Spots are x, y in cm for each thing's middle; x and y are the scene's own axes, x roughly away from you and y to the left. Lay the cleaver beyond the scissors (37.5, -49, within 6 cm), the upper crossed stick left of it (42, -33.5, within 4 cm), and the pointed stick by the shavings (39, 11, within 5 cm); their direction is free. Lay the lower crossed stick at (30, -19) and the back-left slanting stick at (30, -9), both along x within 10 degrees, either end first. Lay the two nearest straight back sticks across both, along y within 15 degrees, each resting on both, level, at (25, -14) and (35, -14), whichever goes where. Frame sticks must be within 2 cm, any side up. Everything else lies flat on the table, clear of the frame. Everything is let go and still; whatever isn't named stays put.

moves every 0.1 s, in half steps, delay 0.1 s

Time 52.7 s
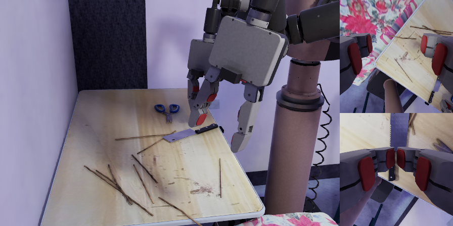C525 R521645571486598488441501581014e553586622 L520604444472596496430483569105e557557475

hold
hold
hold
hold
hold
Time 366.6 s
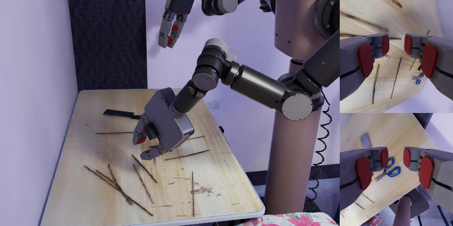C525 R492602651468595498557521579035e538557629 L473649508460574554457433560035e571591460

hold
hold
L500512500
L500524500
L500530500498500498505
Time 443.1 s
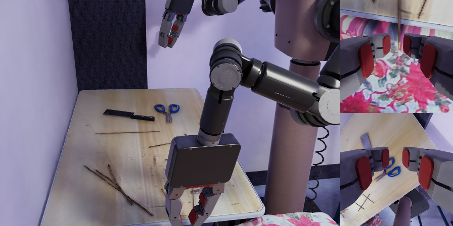C525 R492602651467595498557521579035e538557629 L503658431484597517596511527035e574578424

hold
hold
L500500500500500500505
hold
hold
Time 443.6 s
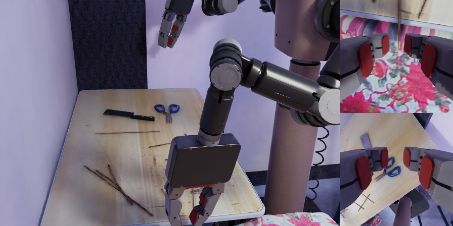C525 R492602651467595498557521579036e538557629 L503658431484597517596511527035e574578424

hold
hold
hold
hold
L500500500500500500505
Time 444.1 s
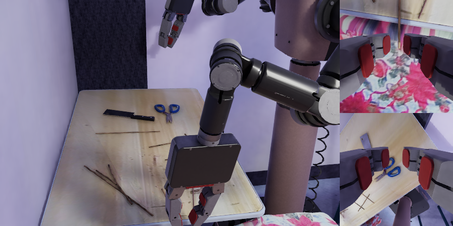C525 R492602651467595498557521579035e538557629 L503658431484597517596511527035e574578424

hold
hold
hold
hold
hold
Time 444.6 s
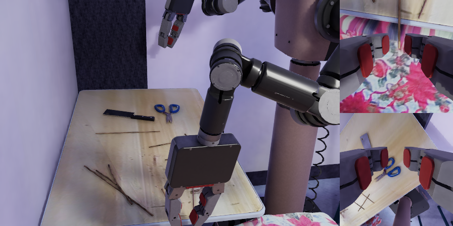C525 R492602651467595498557521579036e538557629 L503658431484597517596511527035e574578424

hold
L500500500500500500505
hold
hold
hold
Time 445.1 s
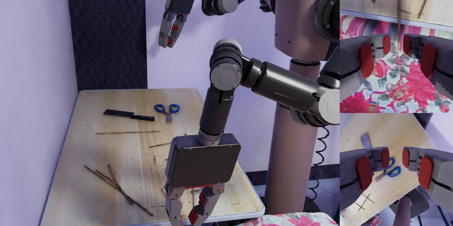C525 R492602651467595498557521579035e538557629 L503658431484597517596511527034e574578424

hold
hold
hold
L500500500500500500505
hold
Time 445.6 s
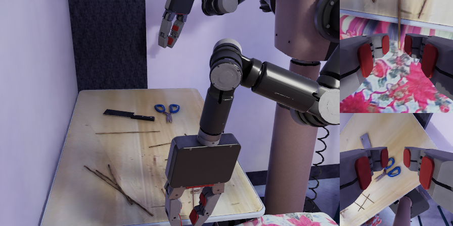C525 R492602651467595498557521579036e538557629 L503658431484597517596511527037e574578424

hold
hold
hold
hold
hold
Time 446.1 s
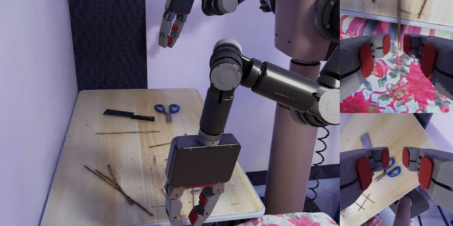C525 R492602651467595498557521579035e538557629 L503658431484597517596511527033e574578424

hold
hold
hold
L500500500500500500505
hold
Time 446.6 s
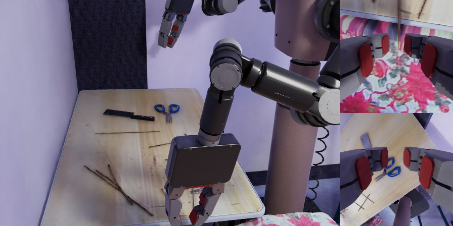C525 R492602651467595498557521579036e538557629 L503658431484597517596511527037e574578424

hold
hold
hold
hold
hold
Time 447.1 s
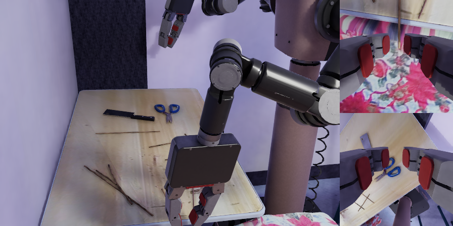C525 R492602651467595498557521579035e538557629 L503658431484597517596511527033e574578424

L500500500500500500506
hold
hold
hold
hold
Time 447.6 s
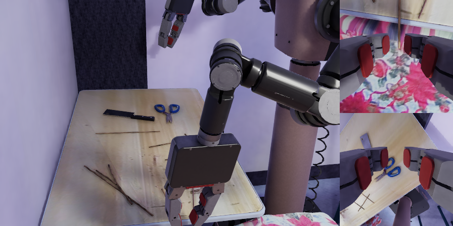C525 R492602651467595498557521579037e538557629 L503658431484597517596511527037e574578424

hold
hold
L500500500500500500505
hold
hold
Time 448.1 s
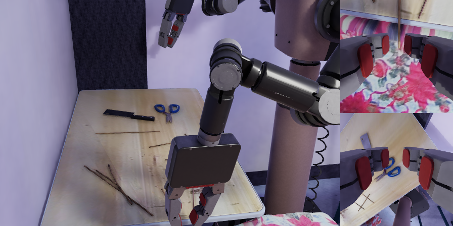C525 R492602651467595498557521579035e538557629 L503658431484597517596511527034e574578424

hold
hold
L500510500500500500489
L500518500500502500491
L502520500500502500506
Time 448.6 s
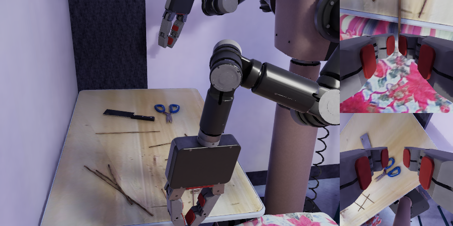C525 R492602651467595498557521579037e538557629 L503659431484597517596511527022e575578425

L502518500
L500516500
L500514502
L500514500
L502512500500502500500
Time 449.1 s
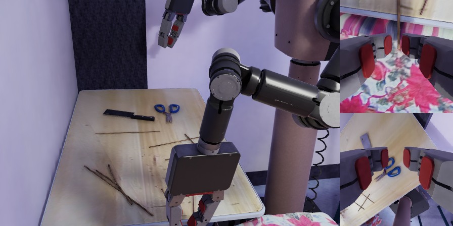C525 R492602651467595498557521579035e538557629 L503664431484597517596511527024e576580425

L502510500
L500510500
L500508500
L500508500
L500508500
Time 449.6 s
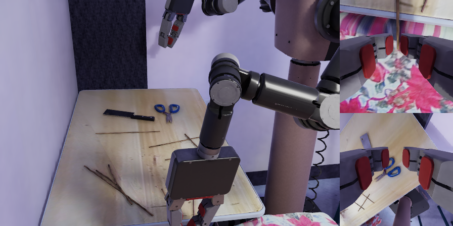C525 R492602651467595498557521579035e538557629 L503666431484597517596511526023e576581425

L500506500
L502506500
L502504502
L500504502
L500506500502502500500
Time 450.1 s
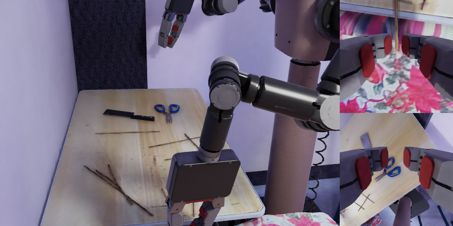C525 R492602651467595498557521579036e538557629 L504668431485597517596511526026e576581425

L500506500
L500504500
L500504500
L500504500
L500504500
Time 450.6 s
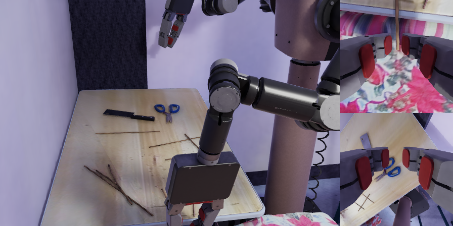C525 R492602651467595498557521579035e538557629 L503669431484597517596511525024e576582425

L500506500
L500504500
hold
hold
hold
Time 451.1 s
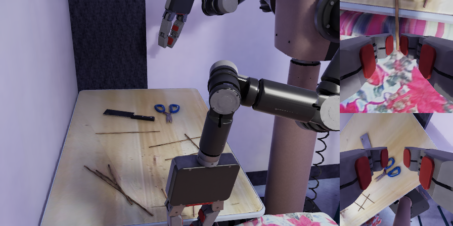C525 R492602651467595498557521579037e538557629 L503670431484597517596511525023e577582425

hold
hold
hold
hold
hold
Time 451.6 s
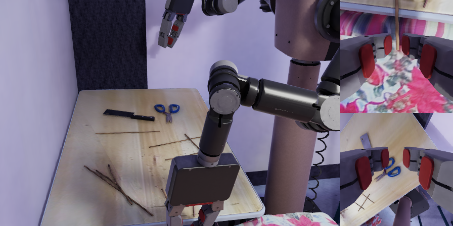C525 R492602651467595498557521579034e538557629 L503670431484597517596511525026e577582425

hold
hold
hold
hold
hold
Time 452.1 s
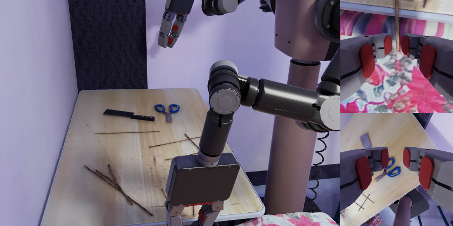C525 R492602651467595498557521579036e538557629 L503670431484597517596511525024e577582425

hold
hold
hold
hold
hold
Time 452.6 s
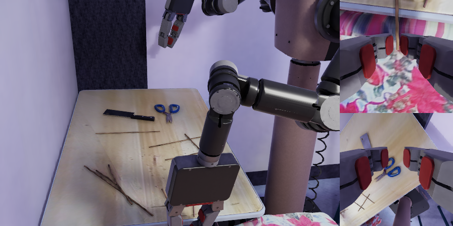C525 R492602651467595498557521579035e538557629 L503670431484597517596511525023e577582425

hold
hold
hold
hold
hold
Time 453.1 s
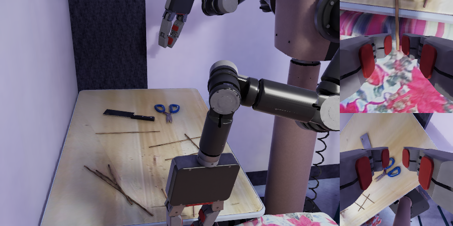C525 R492602651467595498557521579035e538557629 L503670431484597517596511525026e577582425

hold
hold
hold
hold
hold
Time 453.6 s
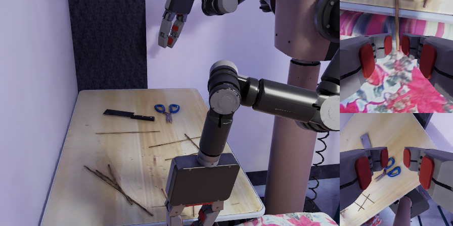C525 R492602651467595498557521579036e538557629 L503670431484597517596511525024e577582425

hold
hold
hold
hold
hold
